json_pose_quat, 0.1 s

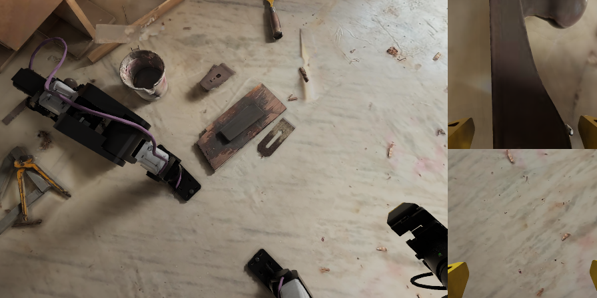R 278 -275 304, 49 1 -87, -1 -100 -1, 94. L -74 581 70, -2 42 -91, 100 4 0, 80. Camera 36 35 820, 16 16 -97, 71 -71 0
{"right": {"position": [0.278, -0.275, 0.304], "rotation": [0.004, -0.968, 0.005, -0.251], "gripper": 0.094}, "left": {"position": [-0.074, 0.581, 0.070], "rotation": [0.156, -0.675, -0.706, -0.148], "gripper": 0.080}}

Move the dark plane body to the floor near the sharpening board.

{"left": {"position": [-0.071, 0.580, 0.067], "rotation": [0.150, -0.679, -0.704, -0.145], "gripper": 0.079}}
